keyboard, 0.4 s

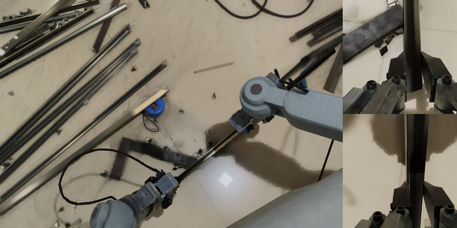R 270 1141 347, 22 96 18, -64 0 77, 15. L 16 1142 138, 50 76 41, 63 0 -77, 16. Camera 1184, 0 96 29, 100 0 0

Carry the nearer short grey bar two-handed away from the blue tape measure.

R> d1 r5 w8 x15 L> d4 r6 w6 q1 x16
